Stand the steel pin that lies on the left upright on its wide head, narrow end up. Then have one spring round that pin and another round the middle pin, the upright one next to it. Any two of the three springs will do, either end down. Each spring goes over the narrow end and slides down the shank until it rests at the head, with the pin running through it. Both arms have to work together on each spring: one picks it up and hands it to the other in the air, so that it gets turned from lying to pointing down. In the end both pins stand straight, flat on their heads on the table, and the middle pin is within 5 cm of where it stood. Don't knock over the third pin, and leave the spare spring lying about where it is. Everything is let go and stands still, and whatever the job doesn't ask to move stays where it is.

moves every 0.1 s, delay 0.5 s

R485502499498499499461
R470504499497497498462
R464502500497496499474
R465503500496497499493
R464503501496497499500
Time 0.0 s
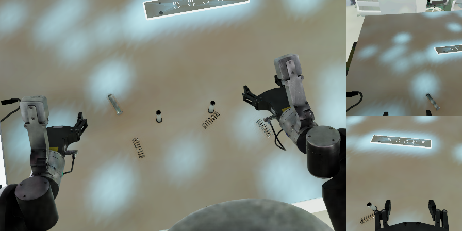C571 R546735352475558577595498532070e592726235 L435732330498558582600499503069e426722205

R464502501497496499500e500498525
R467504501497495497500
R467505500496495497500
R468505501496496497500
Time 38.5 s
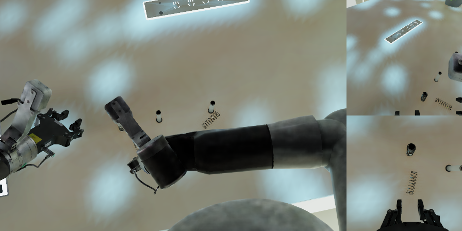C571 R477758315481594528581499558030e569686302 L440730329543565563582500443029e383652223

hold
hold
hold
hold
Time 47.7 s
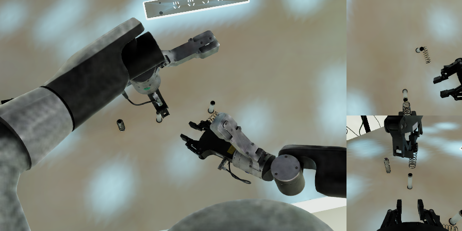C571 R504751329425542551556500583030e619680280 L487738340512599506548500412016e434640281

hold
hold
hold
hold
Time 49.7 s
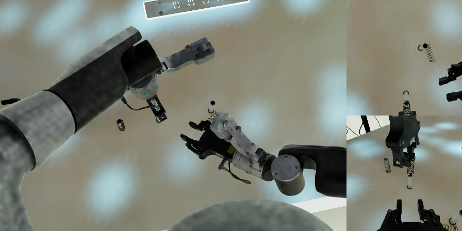C571 R504751329425542551556500583030e619680280 L486745340512599506548500412016e435644282

L500508500
L501509500
L500509499
L500508499
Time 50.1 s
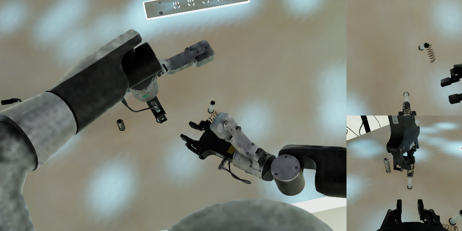C571 R504751329425542551556500583030e619680280 L486748340512599506548500412016e435645282

L500508500
L500508500
L500509499
L501509499
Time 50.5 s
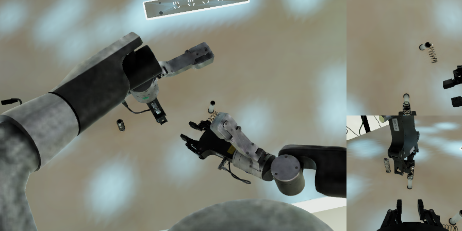C571 R504751329425542551556500583030e619680280 L486750340512599506548500412016e435647283

L501508499
L500508499
L500509500
L500508499
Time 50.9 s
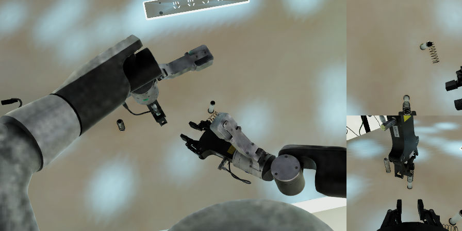C571 R504751329425542551556500583030e619680280 L486753340512599507548500412016e436649283

L500508499
L500509499
L500508499
L501505499
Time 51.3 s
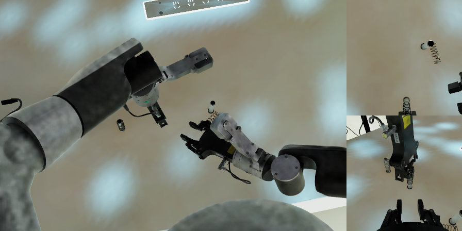C571 R504751329425542551556500583030e619680280 L486756340512599507548500412016e436650283

L501503500e497505500
L500502500e497504499
L501501498
hold
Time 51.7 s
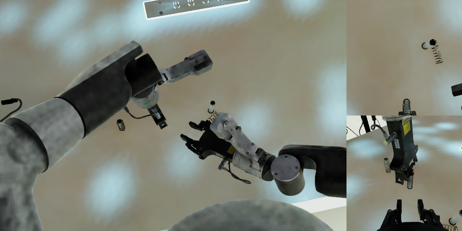C571 R504751329425542551556500583030e619680280 L486758340512599506548500412016e436652283

hold
hold
hold
R514495497 L500501500500500500514
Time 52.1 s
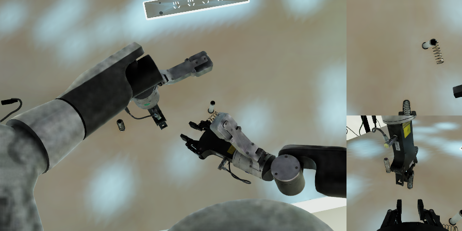C571 R504751329425542551556500583030e619680280 L486759340512599507548500412016e436653283

R528491495 L500501500500500500514
R524492497 L500500500500500500512
R524491497 L500485500
R528488494 L500471501
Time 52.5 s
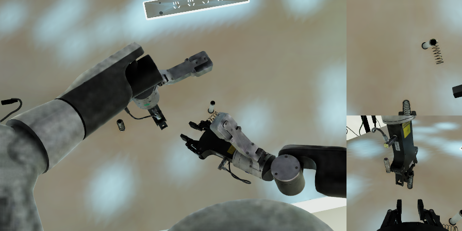C571 R504751329425542551556500583030e620679279 L486759340512599506548500412016e436653283

R524492498 L500475503
R521492498 L496475501503498497500
R523490496 L493469498503496495500
R525490497 L491466500503496495500
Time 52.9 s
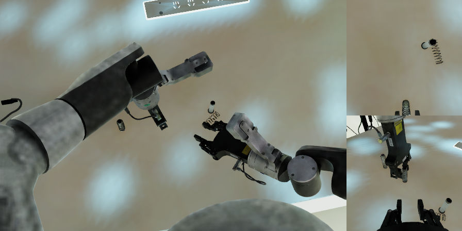C571 R513748327425542550556500583030e626675273 L486758339512599506548500412029e435652283

R513494499 L484471499505496493500
R503497500 L476475496506495491500
R499498500 L471476495506494491500
R498498500 L482485497503496495500
